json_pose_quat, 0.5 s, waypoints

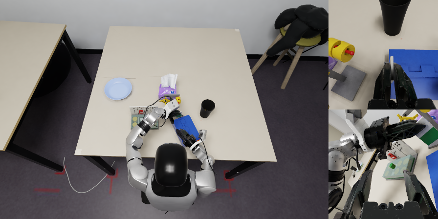R 272 -49 147, 76 65 -3, 38 -47 -80, 46. L 388 -52 129, 34 -76 -55, -92 -40 -1, 4. Camera -117 40 1077, 48 0 -87, 2 -100 1
{"right": {"position": [0.272, -0.049, 0.147], "rotation": [0.508, -0.714, 0.076, -0.477], "gripper": 0.046}, "left": {"position": [0.388, -0.052, 0.129], "rotation": [0.254, 0.736, -0.484, 0.399], "gripper": 0.004}}

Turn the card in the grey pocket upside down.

{"right": {"position": [0.271, -0.049, 0.143], "rotation": [0.502, -0.719, 0.078, -0.474]}, "left": {"position": [0.394, -0.053, 0.120], "rotation": [0.251, 0.751, -0.477, 0.383], "gripper": 0.000}}
